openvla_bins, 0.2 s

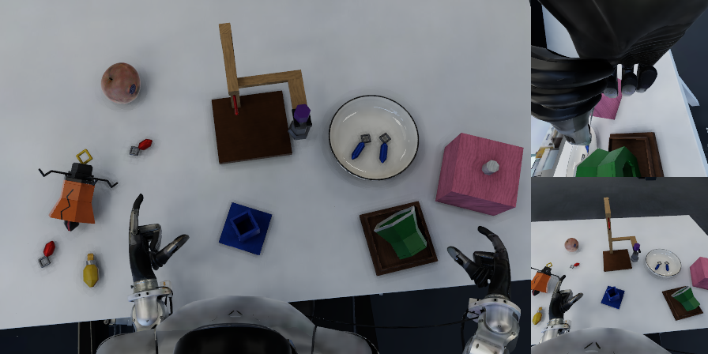R 352 119 859, -59 -53 61, -81 41 -43, 65, tips -18 -59 139, -19 -140 133, 0 -77 86, 15 -79 83, 27 -83 74. L -171 75 852, 70 -72 1, -69 -67 26, 90, tips -10 46 135, -15 156 122, 6 81 79, 21 83 75, 35 84 71. Camera 956, 0 -26 -97

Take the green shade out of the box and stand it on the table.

106 138 145 130 101 136 203 128 129 128 128 127 128 128 128 128 128 128 128 128 128 128 128 128 128 128 128 128 255 128 128 128 128 128 128 128 128 128 128 128 128 128 128 128
